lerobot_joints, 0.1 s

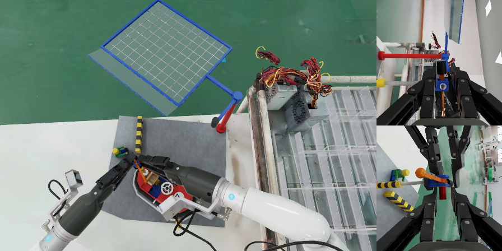R joints 86 -68 -60 51 -59 -44 -62, 573 130 265, 36 85 -39, 37 25 89, 20. L joints -56 61 42 -27 3 67 -41, 581 163 262, 79 -61 2, 0 3 100, 21. Camera 447 23 918, 34 -3 -94, 3 -100 4
{"right_j1.pos": 85.9, "right_j2.pos": -67.5, "right_j3.pos": -60.3, "right_j4.pos": 50.8, "right_j5.pos": -59.1, "right_j6.pos": -44.1, "right_j7.pos": -62.2, "right_grip.pos": 20, "left_j1.pos": -56.2, "left_j2.pos": 60.9, "left_j3.pos": 42.0, "left_j4.pos": -27.2, "left_j5.pos": 3.3, "left_j6.pos": 67.3, "left_j7.pos": -40.9, "left_grip.pos": 21}

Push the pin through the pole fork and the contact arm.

{"right_j1.pos": 85.8, "right_j2.pos": -64.9, "right_j3.pos": -60.4, "right_j4.pos": 53.6, "right_j5.pos": -59.1, "right_j6.pos": -44.0, "right_j7.pos": -61.0, "right_grip.pos": 21, "left_j1.pos": -54.4, "left_j2.pos": 59.0, "left_j3.pos": 41.2, "left_j4.pos": -28.1, "left_j5.pos": 2.7, "left_j6.pos": 67.7, "left_j7.pos": -40.8, "left_grip.pos": 27}
